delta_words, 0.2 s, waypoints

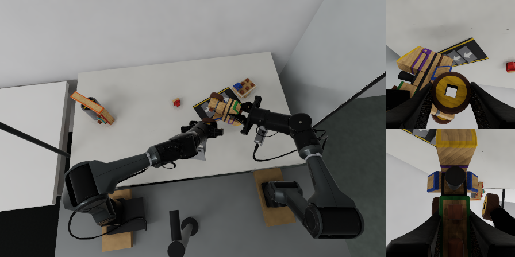R 136 704 346, -77 46 44, -42 15 -90, 31. L 39 723 301, 32 74 59, -95 26 19, 51. Camera 908, -2 93 37, 100 2 0

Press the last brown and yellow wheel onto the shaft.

R left 4 down 15 near 14 tipnear 3 ccw 3 close 31 L away 1 tipaway 0 close 42
